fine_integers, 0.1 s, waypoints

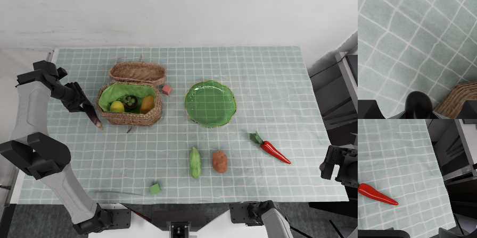R 145 -495 208, 45 -35 -83, -27 -93 25, 74. L 460 405 62, 21 -7 -98, 51 -84 17, 37. Camera 149 0 755, 33 -1 -94, -4 -100 0
14513,-49502,20836,27196,-2822,7181,7361,45978,40516,6210,28908,8219,2724,3698

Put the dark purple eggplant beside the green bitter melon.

14509,-49499,20844,27147,-2809,7248,7366,46497,39720,9202,28802,8151,3408,0
